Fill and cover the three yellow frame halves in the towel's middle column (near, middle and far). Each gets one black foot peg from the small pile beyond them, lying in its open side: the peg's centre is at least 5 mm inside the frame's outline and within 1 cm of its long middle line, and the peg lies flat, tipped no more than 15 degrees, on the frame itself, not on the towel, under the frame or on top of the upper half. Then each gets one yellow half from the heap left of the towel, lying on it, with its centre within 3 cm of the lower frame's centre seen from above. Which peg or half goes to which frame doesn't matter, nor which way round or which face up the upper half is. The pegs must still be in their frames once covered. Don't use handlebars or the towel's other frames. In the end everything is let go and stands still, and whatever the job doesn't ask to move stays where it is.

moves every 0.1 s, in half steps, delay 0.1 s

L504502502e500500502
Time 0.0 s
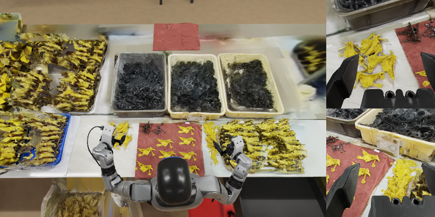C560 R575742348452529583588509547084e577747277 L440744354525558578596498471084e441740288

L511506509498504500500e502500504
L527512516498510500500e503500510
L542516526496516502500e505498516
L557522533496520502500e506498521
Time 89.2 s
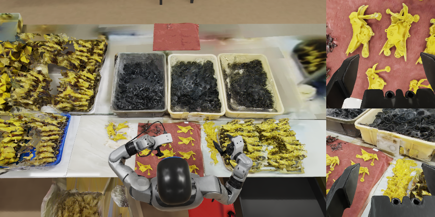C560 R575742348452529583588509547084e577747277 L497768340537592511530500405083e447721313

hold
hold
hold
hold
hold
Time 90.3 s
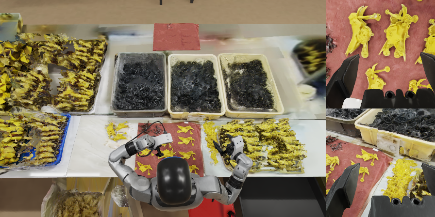C560 R575742348452529583588509547084e577747277 L497768340537592511530499404083e447721313

done
